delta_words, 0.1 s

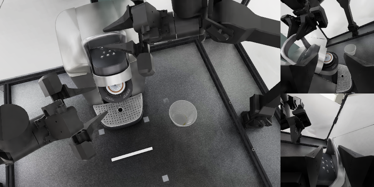R -68 399 325, -97 24 -4, -12 -34 93, 34. L -96 463 199, 74 30 60, 39 53 -75, 56. Camera 813, 0 90 43, 100 0 0

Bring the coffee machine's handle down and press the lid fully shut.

R right 3 down 5 near 13 tipaway 7 ccw 1 tipleft 1 open 1 L right 0 tipaway 0 open 1
